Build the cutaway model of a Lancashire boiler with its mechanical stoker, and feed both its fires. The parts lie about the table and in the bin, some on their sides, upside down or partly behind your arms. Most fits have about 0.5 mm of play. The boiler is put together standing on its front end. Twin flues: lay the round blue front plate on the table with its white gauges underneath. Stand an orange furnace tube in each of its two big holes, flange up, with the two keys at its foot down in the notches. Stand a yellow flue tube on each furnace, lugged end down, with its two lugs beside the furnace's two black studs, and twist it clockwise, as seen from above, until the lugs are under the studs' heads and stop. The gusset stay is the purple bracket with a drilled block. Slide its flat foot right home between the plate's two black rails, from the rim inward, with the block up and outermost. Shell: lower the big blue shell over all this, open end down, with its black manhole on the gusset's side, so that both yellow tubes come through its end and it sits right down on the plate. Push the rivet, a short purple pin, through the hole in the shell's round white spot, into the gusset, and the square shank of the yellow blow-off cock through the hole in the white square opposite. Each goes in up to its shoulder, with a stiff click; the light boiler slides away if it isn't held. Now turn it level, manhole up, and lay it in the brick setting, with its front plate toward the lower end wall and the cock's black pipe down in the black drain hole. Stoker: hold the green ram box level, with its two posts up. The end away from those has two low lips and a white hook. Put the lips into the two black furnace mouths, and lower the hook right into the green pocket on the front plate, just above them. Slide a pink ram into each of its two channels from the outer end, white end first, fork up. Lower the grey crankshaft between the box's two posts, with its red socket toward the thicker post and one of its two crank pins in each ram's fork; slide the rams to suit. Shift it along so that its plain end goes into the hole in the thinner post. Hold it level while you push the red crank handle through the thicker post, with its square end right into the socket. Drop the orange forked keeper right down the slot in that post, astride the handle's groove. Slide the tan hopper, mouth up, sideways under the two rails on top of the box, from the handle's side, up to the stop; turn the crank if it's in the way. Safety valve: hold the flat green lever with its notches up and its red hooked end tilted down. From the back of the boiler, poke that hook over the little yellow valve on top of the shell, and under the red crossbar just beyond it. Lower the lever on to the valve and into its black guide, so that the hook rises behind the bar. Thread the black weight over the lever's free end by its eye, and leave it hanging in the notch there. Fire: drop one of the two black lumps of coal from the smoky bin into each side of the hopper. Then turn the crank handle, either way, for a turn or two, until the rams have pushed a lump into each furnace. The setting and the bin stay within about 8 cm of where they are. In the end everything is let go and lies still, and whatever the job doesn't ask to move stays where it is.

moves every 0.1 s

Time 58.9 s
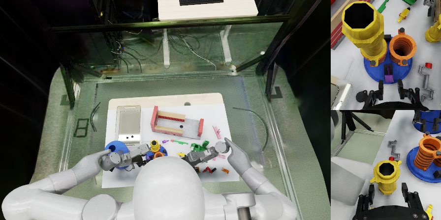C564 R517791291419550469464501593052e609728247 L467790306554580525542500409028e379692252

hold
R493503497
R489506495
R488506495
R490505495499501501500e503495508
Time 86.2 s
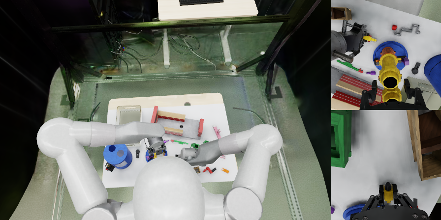C564 R510808300475597501497500400015e590694301 L486761308502600499406501465053e419655295

R500502499
hold
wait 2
R500500500500500501514
R500500500500500501512
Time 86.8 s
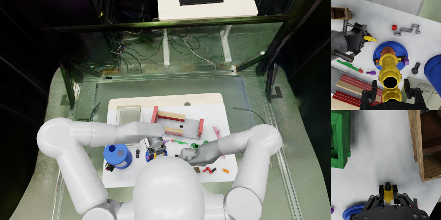C564 R510809300474597501497501400020e590694301 L486761308502600499406501465053e419655295

R501500499500500500510
hold
hold
hold
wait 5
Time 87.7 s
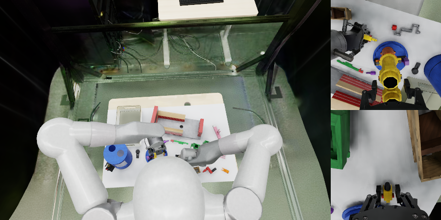C564 R510809299474597501497501400026e591694301 L486761308502600499406501465053e419655295

R503492500 L506490501500495501474
R505483500 L513480503500490501474
R505478502 L525464507501483500482
R504477503 L531454509501478500500
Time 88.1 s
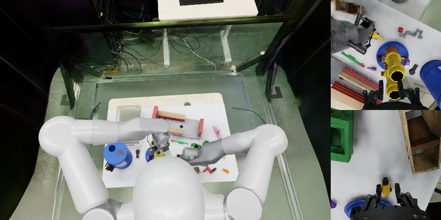C564 R512803299475597501497500400026e593691300 L492752309501600498415500447027e423652296

R501486503 L533453512501475499500
R499494503 L530457513501473499500
R499498501 L522472516501471500500e520484498
R499498501 L515484518501471500500e518489499
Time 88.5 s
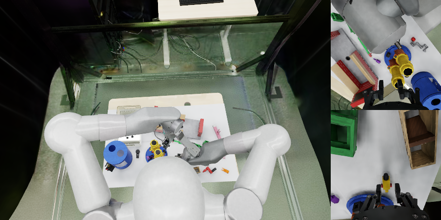C564 R512801299474597501497500400026e595689300 L502737314502600499443501418027e430647296

R499499502 L507496521501471501500
R499499502 L505502520500471500500
R499499502 L502519518499473500500
R499499501 L499533518499474500500
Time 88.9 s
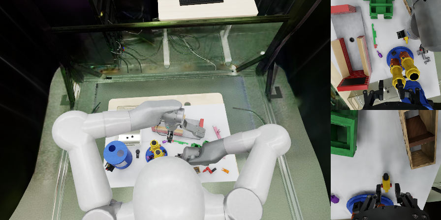C564 R512801299474597501497500400026e595689300 L503741324501600502481502402027e433651299

R499499502 L493551512498480500500
R499499502 L491561509498486499500e497542512
R499499501 L488566506498488500500e497542509
R499499501 L486565509499488501500
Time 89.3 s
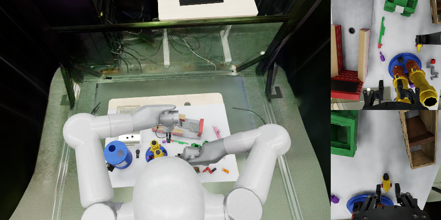C564 R512801299474597501497500400026e595689300 L500764329501600503502503400027e432668303

R499499501 L487566506497487500500
R499499501 L487566506497487500500
R499499501 L488562506498488500500e504538500
R499499501 L489559505498489500500e507532499
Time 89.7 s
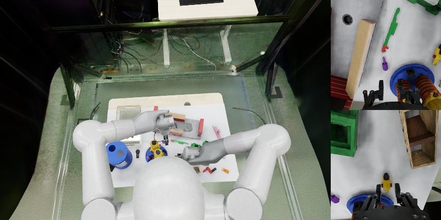C564 R512800299474597501497500400026e595689300 L495788334501600501519501402027e432685304

L490546505499491501500
L493536502499493500500
L498519500499497500500
L499507498e503500501
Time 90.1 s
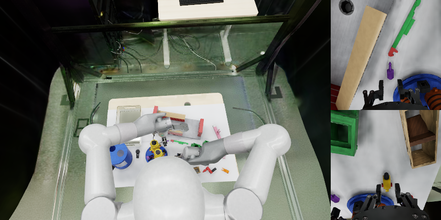C564 R512800299474597501497500400026e595689300 L493800335501600501527500404027e434693304

L501501498
hold
hold
hold
L500507500
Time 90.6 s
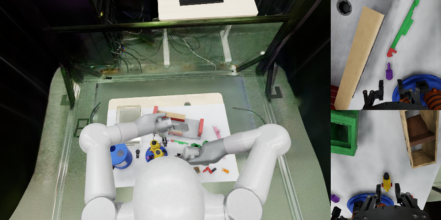C564 R512800299474597501497500400026e595689300 L493800335501600501527500404027e435692304

L500513500
L500515498
L500512498
L500510499
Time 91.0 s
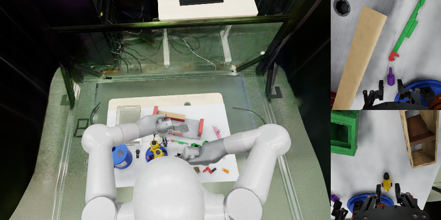C564 R512800299474597501497500400026e595689300 L493805335500600501527501404027e436695304

L499509498
L500509497e505499501
L500509497e506498501
L499508500
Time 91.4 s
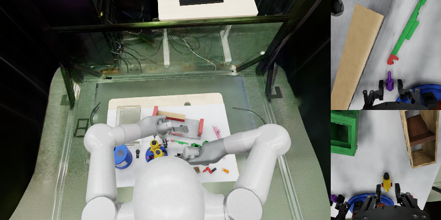C564 R512800299474597501497500400026e595689300 L493808335501600500527500404027e438695304

L499504501
L500502499
L500502498
L500502498
L500502498
L500501498
L500501498
L500501498
L500501498
L500501498
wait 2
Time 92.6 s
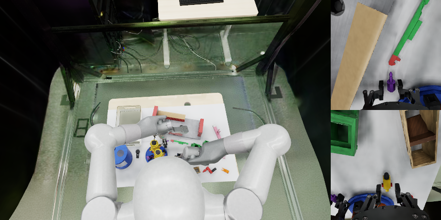C564 R512800299474597501497500400026e595689300 L493809335500600501527500404027e438695304

hold
hold
hold
L500500500500500499474
L500500500500500499474
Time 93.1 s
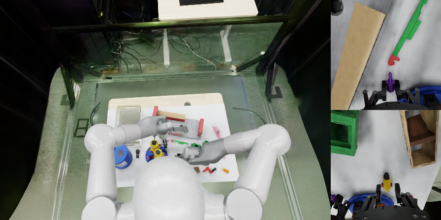C564 R512800299474597501497500400026e595689300 L493809335501600501527500404015e438695304

L500500500500500500484
L501500500500500500487
L501500500500500500487
L500500500500500500487
L500500501
L501500501
L501500500
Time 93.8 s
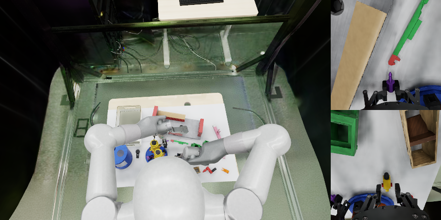C564 R512800299474597501497500400026e595689300 L493809335501600501527500404014e438695304

L500500500
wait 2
L500489500
L500478500
L501469502
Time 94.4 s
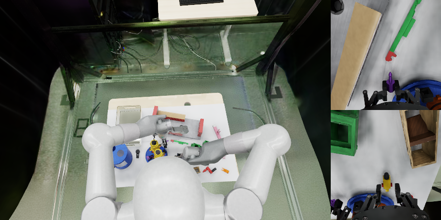C564 R512800299474597501497500400026e595689300 L493804334501600500527500404014e436692304

L500468503
L498460501
L497453499501501500490
L497445499e488454499
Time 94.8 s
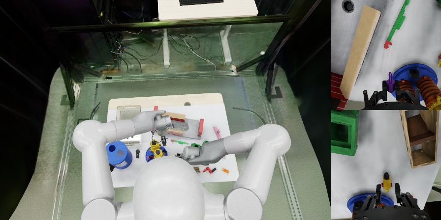C564 R512800299474597501497500400026e595689300 L492788332501600499526499403015e431682304

L496442498501502499490e490449497
L493440502502503500490
L493440499
L494439495501502500490
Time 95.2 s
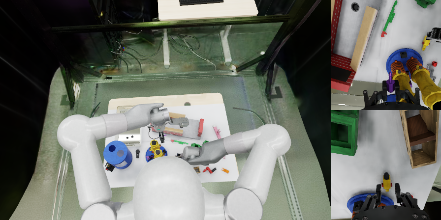C564 R512800299474597501497500400026e595689300 L489765330501600499523499403015e426664301

L492438493502504500490e491447481
L484445485502507500490e486445474
L474452478502509500490
L463470465501512500490
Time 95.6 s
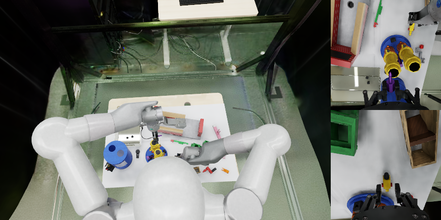C564 R512800299474597501497500400026e595689300 L482745322501600500512500401015e419646290

L458484456501515500490e463469458
L455498450500516501490e462480457
L454504452501516501490
L461520456500514500490
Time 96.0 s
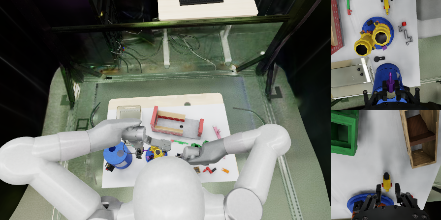C564 R512800299474597501497500400026e595689300 L465746303501600501488501401014e404641276

L468533463500511500490
L479550474499507500490e475539504
L488562482498504499490e482554518
L495569484497502499490
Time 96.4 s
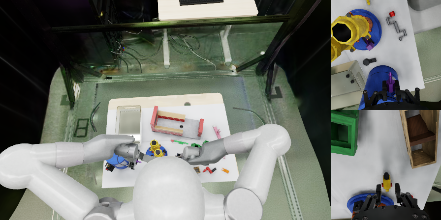C564 R512800299474597501497500400026e595689300 L457766296501600503478503402014e395654276

L495569487
L495565488498502500490e498555517
L494561489e496557509
L496554489
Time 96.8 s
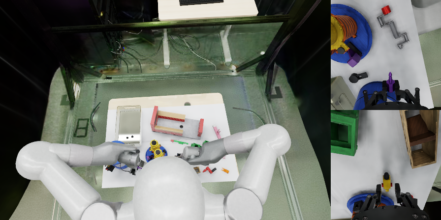C564 R512800299474597501497500400026e595689300 L455791293501600502476502403015e395674283

L497549492498501500490
L498539495e501535501
L498531496e498533495
L500516497
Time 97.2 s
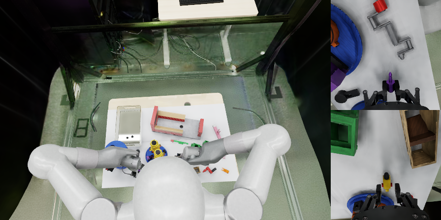C564 R512800299474597501497500400026e595689300 L454805291501600500475501403015e396686284

L500505498
hold
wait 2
L501503501
L501506500
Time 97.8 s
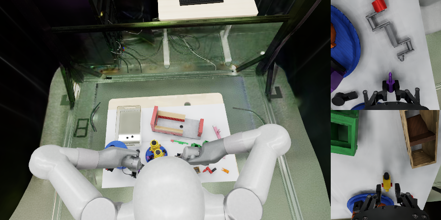C564 R512800299474597501497500400026e595689300 L454807291501600500475500403015e396688283

L501505500
L500505500e496511493
L500506501e495514492
L500505498
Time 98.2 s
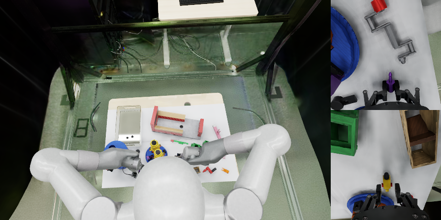C564 R512800299474597501497500400026e595689300 L454809291501600500475501403015e395691282

L501502499
hold
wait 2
L499500500501500500514
L499500500501500500513
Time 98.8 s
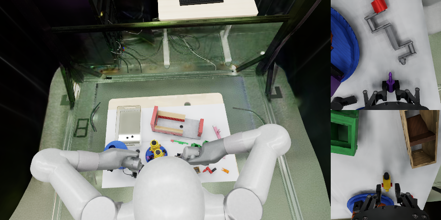C564 R512800299474597501497500400026e595689300 L454809291501600501475501403020e395692282

L500500500500500500511
hold
hold
hold
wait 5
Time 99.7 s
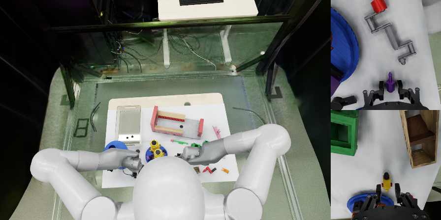C564 R512800299474597501497500400026e595689300 L454809291501600501475501403026e395691281

L499490500500500500524
L499480500500500500524
L497478495502497498516
L495480490503494495500
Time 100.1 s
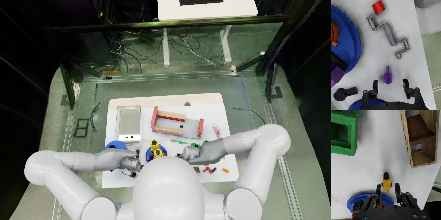C564 R512800299474597501497500400026e595689300 L454802289503600502477502403049e391688275

L489489474504487489500e462501440
L485496464506482485500e457503413
L475501452505478482500
L470500454506477481500
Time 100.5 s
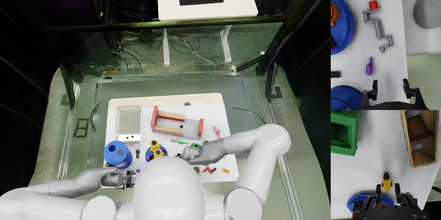C564 R512800299474597501497500400026e595689300 L448800277525596515503515401049e378685244

L453497468505478484500
L443493484505480486500
L452489487506479485500
L468485479507477483500e512469465
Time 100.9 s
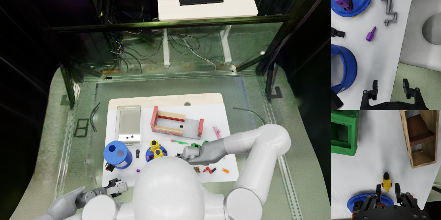C564 R512800299474597501497500400026e595689300 L432796269541585534536519409049e379674212

L479484479507476482500e507473489
L480487479505478483500
L479488503506478482500
L477490524506478482500
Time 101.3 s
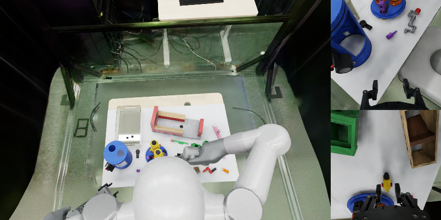C564 R512800299474597501497500400026e595689300 L424789267547568557568512428049e380669211

L478491543507480483500e489515532
L478492550507481483500e489518539
L485496538505486487500
L489498526504490491500
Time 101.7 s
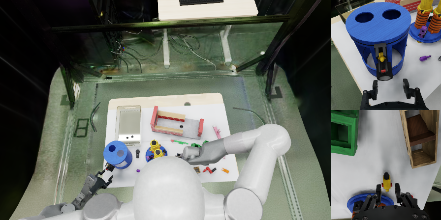C564 R512800299474597501497500400026e595689300 L416786285543551574586502449049e377675221

L495499513502495495500
L500501502
hold
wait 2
L503504505
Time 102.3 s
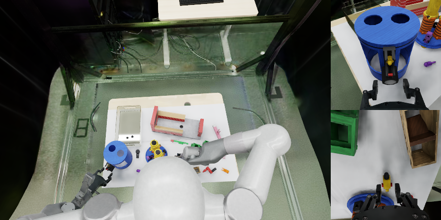C564 R512800299474597501497500400026e595689300 L416786288543549576587500451049e377677223

L506506509
L507506511
L504505510
L503504508
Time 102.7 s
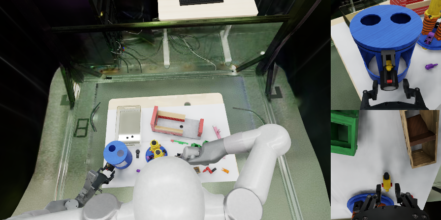C564 R512800299474597501497500400026e595689300 L418788291543550575587499451049e376680226

L503503507
L503503507
L502503508
L502503508
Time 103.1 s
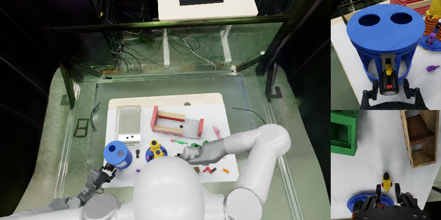C564 R512800299474597501497500400026e595689300 L419790293543550575587499451049e376681228

L501502505
L500500503
L499500502
L499500502
L499500502
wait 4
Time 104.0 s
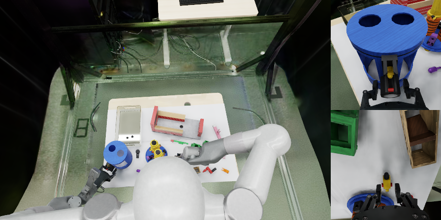C564 R512800299474597501497500400026e595689300 L420790294543549576587500451049e376682229

hold
hold
L500500500500499500460
L500500500500499500460
L501500499499500500462
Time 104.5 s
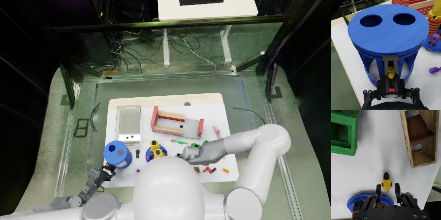C564 R512800299474597501497500400026e595689300 L419790294542549576588500452034e376682229

L501500498499501500467
L500500499500501500467
L500500499500500500467
hold
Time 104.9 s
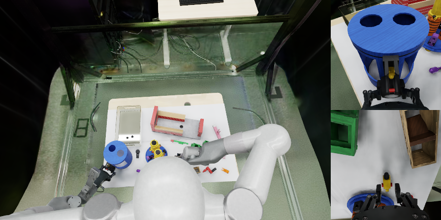C564 R512800299474597501497500400026e595689300 L419790294542550576587500451034e376681228

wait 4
L501490499
L500479499
L499471499501503499490
L499469498502507499490
